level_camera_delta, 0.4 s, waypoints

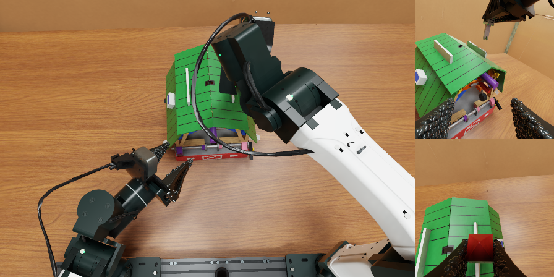R 70 475 337, -1 64 77, 100 6 -3, 22. L -67 552 168, 65 8 75, 75 -24 -62, 59. Camera 789, 0 94 35, 100 0 0

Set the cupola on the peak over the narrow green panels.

R457479494516492491487 L500500500500500500501
